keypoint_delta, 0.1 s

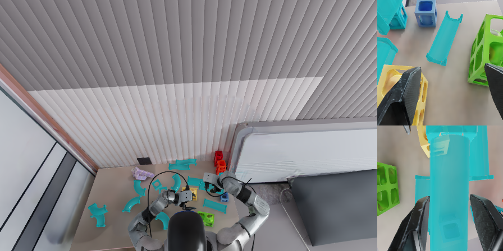R 96 895 333, -40 91 9, 25 1 97, 38. L -2 933 271, 81 58 3, 2 3 -100, 59. Camera 1051, -2 75 66, 100 3 0

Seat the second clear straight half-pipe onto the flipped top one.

R505504487506499541487498466 L490504495509490501505488510
